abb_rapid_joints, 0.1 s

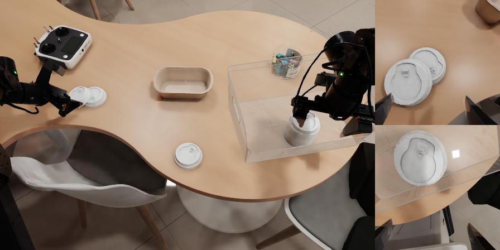R joints 4 106 103 -83 -1 19, 361 -282 145, 1 0 -100, -28 -96 0, 87. L joints 19 134 116 -49 43 50, 541 388 64, 47 -53 -71, -65 -75 14, 87. Camera 2 2 699, 56 4 -83, 1 -100 -5
T_ROB_R: MoveAbsJ [4.0,106.5,103.0,-83.0,-0.8,18.8], vmax, fine, tool0;
T_ROB_R: g_MoveTo 87.4;
T_ROB_L: MoveAbsJ [19.4,134.2,115.5,-48.9,43.1,50.4], vmax, fine, tool0;
T_ROB_L: g_MoveTo 87.2;

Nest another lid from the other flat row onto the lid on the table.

T_ROB_R: g_MoveTo 87.8;
T_ROB_L: MoveAbsJ [21.1,138.0,122.1,-52.9,45.3,52.0], vmax, fine, tool0;
T_ROB_L: g_MoveTo 87.8;
